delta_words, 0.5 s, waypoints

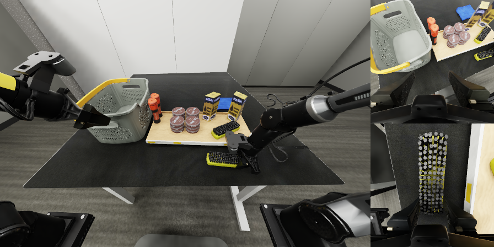R 210 422 223, -21 98 -1, 5 2 100, 49. L -256 188 234, 22 80 56, 93 0 -37, 83. Camera 439, -1 68 73, 100 1 0

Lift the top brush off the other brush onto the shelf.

R right 0 open 11 L right 0 open 1
